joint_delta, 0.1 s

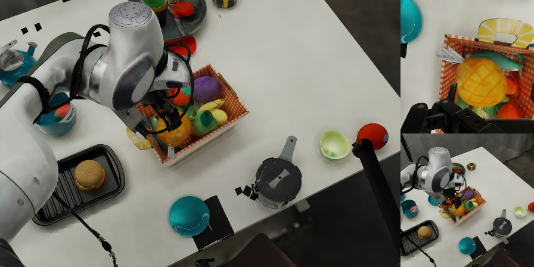R joints 46 62 -81 -113 64 107 23, 529 -224 168, -7 -1 -100, 99 13 -7, 88. Camera 115 -58 1040, 34 -23 -91, -57 -82 0

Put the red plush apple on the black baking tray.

R411504510538484490449499
